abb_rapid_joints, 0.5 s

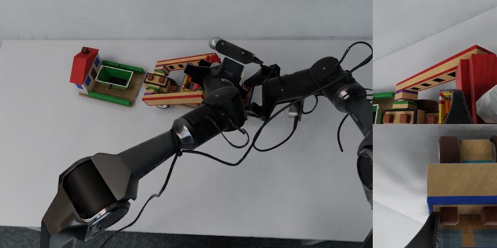R joints 7 113 -77 55 53 80, 411 -109 106, 19 68 -71, -96 27 1, 77. L joints -53 121 -105 52 59 -49, 435 -25 192, 77 8 -63, -24 -88 -40, 46. Camera 1 -6 849, 41 6 -91, 1 -100 -6
T_ROB_R: MoveAbsJ [6.8,113.0,-76.5,55.1,53.0,80.5], vmax, fine, tool0;
T_ROB_R: g_MoveTo 77.3;
T_ROB_L: MoveAbsJ [-52.8,120.8,-105.2,52.3,58.7,-49.2], vmax, fine, tool0;
T_ROB_L: g_MoveTo 46.0;

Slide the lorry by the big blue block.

T_ROB_R: g_MoveTo 35.8;
T_ROB_L: MoveAbsJ [-55.9,115.7,-103.5,51.2,63.1,-48.7], vmax, fine, tool0;
T_ROB_L: g_MoveTo 46.5;
